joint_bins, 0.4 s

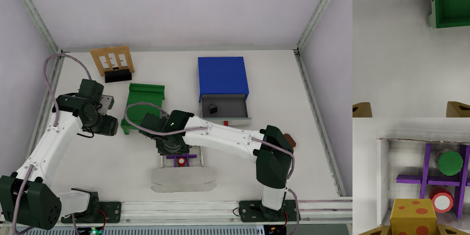R joints 65 106 91 -67 10 61, 185 26 124, 22 5 -97, 6 -100 -3, 26. L joints -12 73 64 -66 0 -1, 250 256 153, 26 -5 -97, -17 -98 0, 47. Camera -168 6 954, 50 0 -87, -1 -100 -1

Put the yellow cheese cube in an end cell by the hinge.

132 137 126 134 122 134 55 128 128 128 128 128 128 131
